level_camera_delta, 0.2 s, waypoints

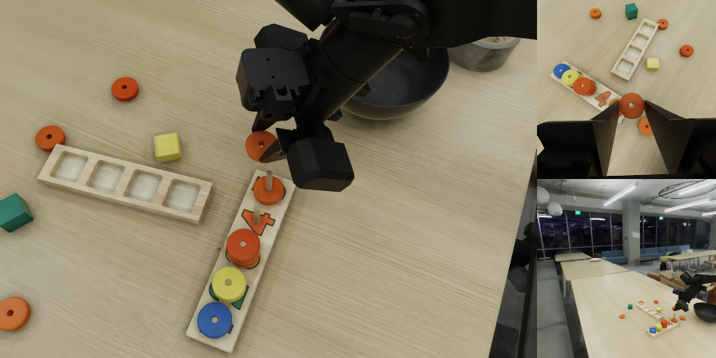R -7 459 275, -54 83 -12, -22 0 98, 33. Camera 549, -1 89 45, 100 1 0

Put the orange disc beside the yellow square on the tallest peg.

R502500494500498499494
